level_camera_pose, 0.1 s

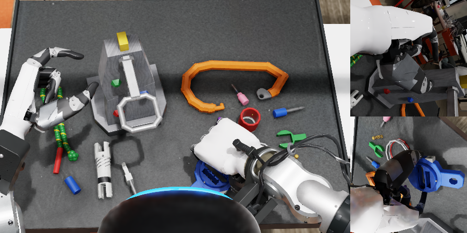R 94 815 272, 1 100 -2, -71 2 71, 71, tips 6 56 185, -4 144 181, -14 82 116, -32 84 115, -51 89 116. L -114 633 364, 88 -1 48, 47 18 -86, 41, tips -2 -68 185, -12 -127 180, -21 -81 116, -38 -83 114, -56 -87 113. Camera 861, 3 91 42, 100 -3 0
R524704318501600498429502571071t500500500i500500500m500500500r500500500l500500500 L472658341588499548547518414041t500500500i500500500m500500500r500500500l500500500

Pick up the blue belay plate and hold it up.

R522701320488599501434491574025 L472658341588499548547518414040i500499500
